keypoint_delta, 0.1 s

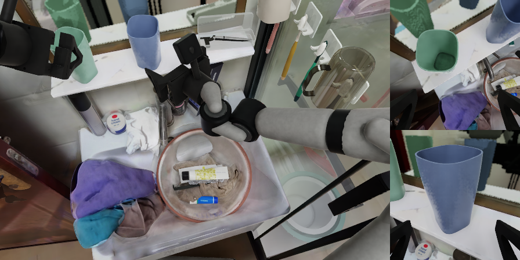R -71 458 424, -67 11 73, 74 0 68, 90. L -249 351 348, 12 78 61, 96 5 -26, 88. Camera 954, -1 88 48, 100 1 0

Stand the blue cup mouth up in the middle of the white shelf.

done
